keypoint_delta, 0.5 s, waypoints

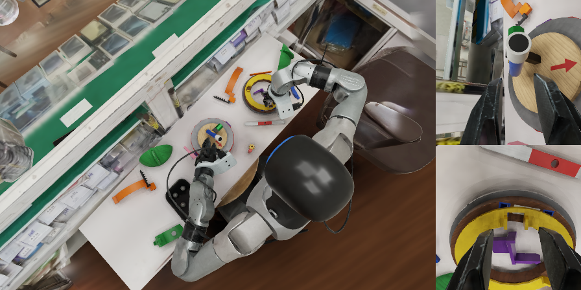R 188 865 368, 0 100 2, -94 1 -33, 37. L -25 808 206, 12 42 90, 46 77 -43, 24. Camera 919, 0 97 24, 100 0 0

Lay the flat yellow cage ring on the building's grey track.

R500512499504499499496499497 L500500500498496502502503498
